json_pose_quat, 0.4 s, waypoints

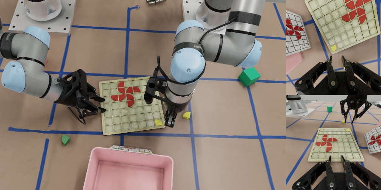R 456 -83 19, -11 70 -70, 99 16 0, 40. L 509 151 47, -1 0 -100, -96 27 1, 39. Camera 866 10 817, -50 6 -87, 0 100 7
{"right": {"position": [0.456, -0.083, 0.019], "rotation": [0.291, -0.599, -0.702, -0.251], "gripper": 0.040}, "left": {"position": [0.509, 0.151, 0.047], "rotation": [0.004, 0.606, -0.795, -0.005], "gripper": 0.039}}

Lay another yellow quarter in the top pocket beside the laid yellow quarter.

{"right": {"gripper": 0.039}, "left": {"position": [0.486, 0.217, 0.035], "rotation": [0.003, 0.824, -0.567, -0.001]}}
